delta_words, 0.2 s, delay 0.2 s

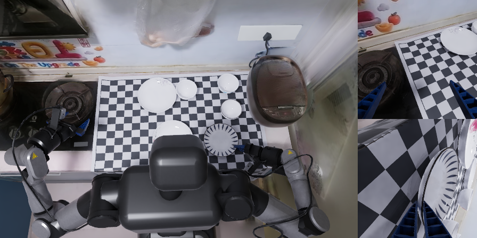R 274 1174 283, -68 65 35, -57 -76 30, 8. L -465 974 372, 29 57 77, 94 -1 -34, 101. Camera 1206, -1 94 35, 100 1 0

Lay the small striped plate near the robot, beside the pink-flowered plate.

R down 1 away 1 tipaway 0 open 18
